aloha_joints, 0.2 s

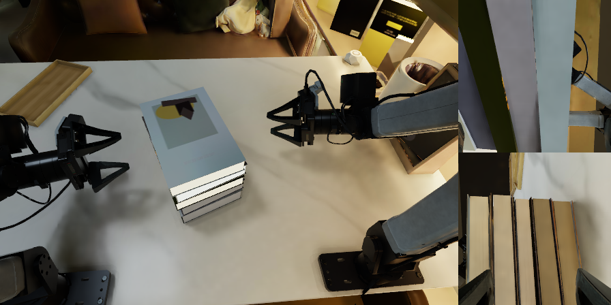R joints 1 91 36 12 -68 41, 312 -152 126, 27 93 -26, 5 -29 -96, 61. L joints 11 64 20 -6 79 -39, 220 185 156, 31 -94 -15, 1 -15 99, 98. Camera -81 -2 567, 58 -7 -81, -8 -100 3
[0.191, 1.114, 0.353, -0.097, 1.372, -0.688, 1.00, 0.010, 1.594, 0.621, 0.213, -1.182, 0.724, 0.62]

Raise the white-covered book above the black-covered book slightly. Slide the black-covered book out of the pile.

[0.138, 1.160, 0.255, 0.369, 1.453, -1.013, 1.00, 0.075, 1.756, 0.599, 0.637, -1.315, 0.978, 0.61]
